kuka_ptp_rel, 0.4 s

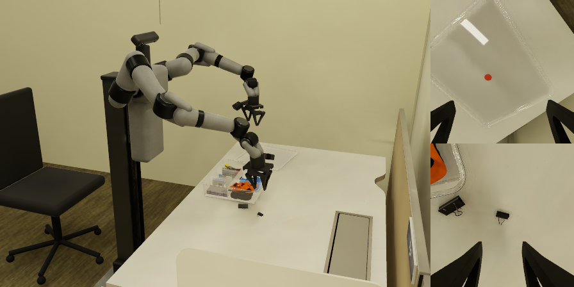R joints -57 27 -61 -70 -4 39 -60, 559 -154 117, 10 6 -99, 98 -18 8, 39. L joints -18 97 -19 -110 -16 -41 -65, 362 413 196, 0 0 -100, -71 70 0, 89. Camera 943 -1638 850, -34 88 -34, 93 36 0

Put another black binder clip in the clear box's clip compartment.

R: PTP_REL {A1 5.39, A2 -2.97, A3 7.21, A4 2.09, A5 0.34, A6 8.93, A7 4.95}
R: GRIP(40.2)
